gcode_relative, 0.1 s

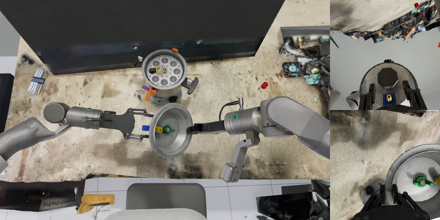R 324 -78 175, 10 62 -78, -13 78 61, 13. L 340 50 180, -8 -98 -19, 93 -14 34, 54. Camera 146 0 849, 34 0 -94, 0 -100 0

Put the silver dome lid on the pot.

T1 G91 G1 X0.0 Y0.0 Z0.0 A0.0 B0.0 C0.0 S0.0
T2 G91 G1 X-0.7 Y-2.6 Z-0.2 A0.0 B0.0 C0.0 S54.1
